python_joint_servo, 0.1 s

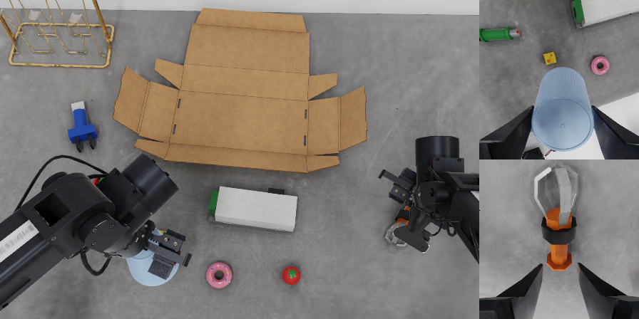R joints -2 87 51 -33 12 -150, 328 -349 60, 33 -22 -92, 56 83 0, 39. L joints -44 78 78 -79 -5 -21, 194 132 191, 16 -7 -99, -39 -92 0, 63. Camera 1 -3 853, 45 -1 -89, 1 -100 1
right.servo_j([-0.037, 1.511, 0.895, -0.570, 0.209, -2.610])
right.gripper.move(0.039)
left.servo_j([-0.776, 1.369, 1.364, -1.385, -0.079, -0.366])
left.gripper.move(0.063)

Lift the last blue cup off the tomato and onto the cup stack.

right.servo_j([-0.023, 1.467, 0.923, -0.653, 0.212, -2.596])
left.servo_j([-0.668, 1.291, 1.334, -1.446, -0.092, -0.386])
left.gripper.move(0.052)
